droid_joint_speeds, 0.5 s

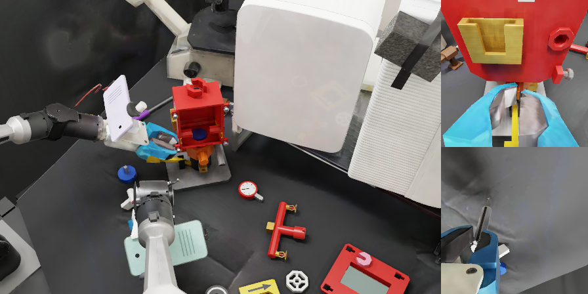R joints 46 75 -56 9 59 -56, 213 -24 100, 12 31 -94, -80 59 10, 13. L joints -7 90 -53 -76 30 -129, 441 63 99, 62 -60 -50, -70 -72 0, 9. Camera -191 -482 1119, 53 34 -78, 54 -84 0

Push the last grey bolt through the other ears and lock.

[-0.12, 0.00, 0.05, 0.25, -0.08, 0.33, 1.00, 0.00, 0.00, 0.00, 0.00, 0.00, 0.00, 1.00]
